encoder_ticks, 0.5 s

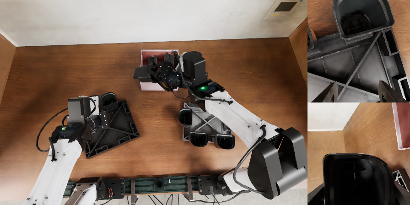R joints 22 97 65 3 -33 68, 412 12 225, 47 77 -43, -15 -41 -90, 62. L joints 0 68 39 -33 6 -7, 280 230 119, 47 -11 -87, 6 -99 15, 44. Camera 66 22 794, 37 -1 -93, -4 -100 -1
2297,3148,2785,2078,1674,2821,62,2051,2819,2496,1671,2115,1970,44

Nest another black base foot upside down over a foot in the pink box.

2218,3209,2636,2477,1380,3198,55,1989,2866,2533,1964,2302,1338,49
